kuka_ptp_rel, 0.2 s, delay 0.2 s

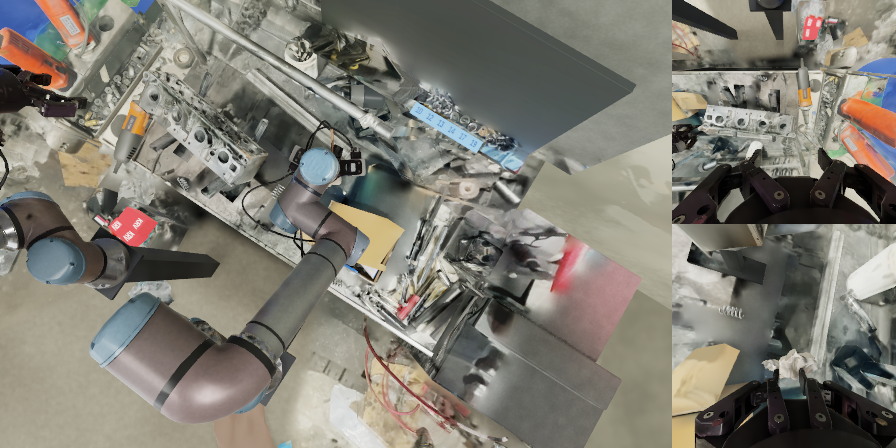R joints 87 -75 112 -139 -85 83, 586 -156 105, 22 6 -97, 97 8 22, 34. L joints 72 -127 113 -104 -81 -15, 371 339 421, 51 -1 -86, 1 100 -1, 88. Camera 362 -325 1170, 10 7 -99, 54 -84 0

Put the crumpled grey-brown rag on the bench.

R: PTP_REL {A1 0.17, A2 0.15, A3 0.15, A4 -0.31, A5 -0.04, A6 0.16}
R: GRIP(0.0)
